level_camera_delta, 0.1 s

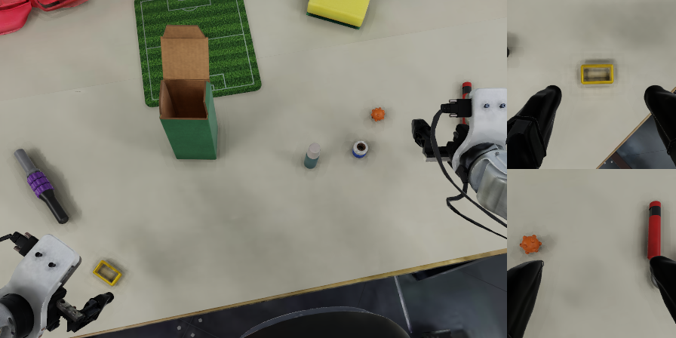R 281 608 297, -7 62 78, 100 6 4, 81. L -221 604 71, 31 85 43, 82 -1 -57, 62. Camera 672, 0 94 35, 100 0 0

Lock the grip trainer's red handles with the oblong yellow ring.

R533499509499518496501 L500500500500500500501
